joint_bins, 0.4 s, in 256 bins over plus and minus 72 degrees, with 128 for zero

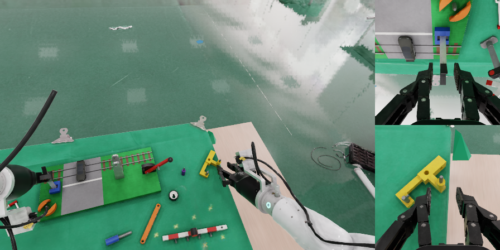R joints 61 -41 -86 68 -41 19 32, 556 -332 45, 77 8 -64, 9 -100 -2, 37. L joints -90 63 79 -71 133 63 37, 589 226 117, 47 2 -88, -5 100 0, 31. Camera 231 -48 742, 59 -23 -77, -24 -97 9

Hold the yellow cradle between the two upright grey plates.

126 121 136 115 119 120 133 95 128 128 128 128 128 128 128 83
